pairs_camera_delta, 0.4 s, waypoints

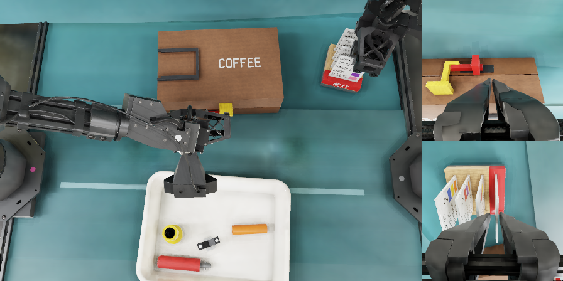R 300 -169 753, 3 30 95, -28 92 -28, 10. L -38 -37 762, 1 -14 99, -100 2 1, 0. Camera 792, -2 -30 -95

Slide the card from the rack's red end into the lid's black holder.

R: position x=-1 y=+0 z=+4 rotation rx=+0.4 ry=-0.1 rz=-0.1 grip=-1 | L: rotation rx=+0.0 ry=-0.1 rz=+0.0
